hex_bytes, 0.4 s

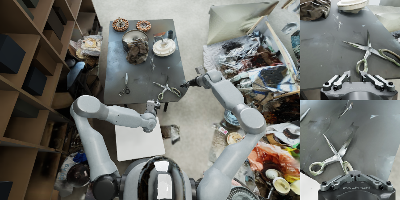R 226 1137 576, -48 84 24, 79 31 52, 0. L 44 1143 472, 18 67 72, 98 -11 -14, 21. Camera 1211, 0 92 38, 100 0 0

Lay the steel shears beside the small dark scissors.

80E7F683E8437B0807FFF7DA8548878007DF7CBCC3
